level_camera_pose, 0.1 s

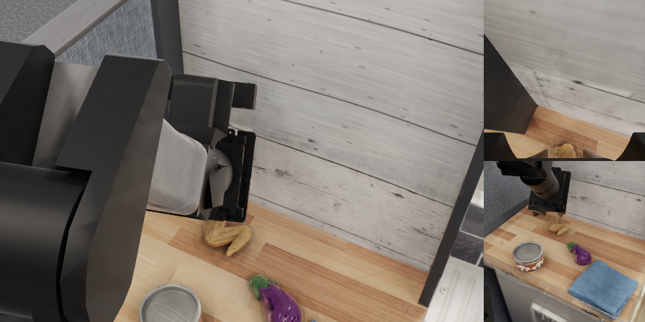R -33 575 493, 11 69 72, 99 1 -16, 41. Camera 612, 0 71 70, 100 0 0
R492644373511569572599501484041

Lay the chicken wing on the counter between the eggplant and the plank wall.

R492649373512571569598500482043
